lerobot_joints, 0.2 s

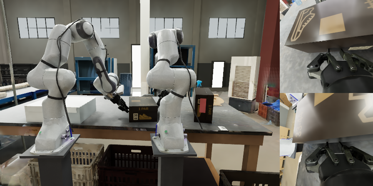R joints 5 31 -14 -114 32 107 65, 458 -280 47, -45 48 -75, 87 4 -50, 44. L joints -17 24 -18 -131 -115 159 -9, 446 -52 49, 23 -65 -72, -96 -4 -26, 44. Camera -883 -130 437, 98 -2 -19, -2 -100 0
{"right_j1.pos": 4.9, "right_j2.pos": 31.4, "right_j3.pos": -14.1, "right_j4.pos": -114.4, "right_j5.pos": 31.6, "right_j6.pos": 106.7, "right_j7.pos": 65.1, "right_grip.pos": 49, "left_j1.pos": -16.9, "left_j2.pos": 23.7, "left_j3.pos": -18.1, "left_j4.pos": -131.2, "left_j5.pos": -114.6, "left_j6.pos": 159.3, "left_j7.pos": -9.0, "left_grip.pos": 50}

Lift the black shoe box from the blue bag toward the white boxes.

{"right_j1.pos": 5.2, "right_j2.pos": 31.0, "right_j3.pos": -12.6, "right_j4.pos": -114.4, "right_j5.pos": 34.0, "right_j6.pos": 104.8, "right_j7.pos": 65.8, "right_grip.pos": 49, "left_j1.pos": -17.3, "left_j2.pos": 23.7, "left_j3.pos": -19.4, "left_j4.pos": -130.1, "left_j5.pos": -114.2, "left_j6.pos": 157.7, "left_j7.pos": -10.3, "left_grip.pos": 50}
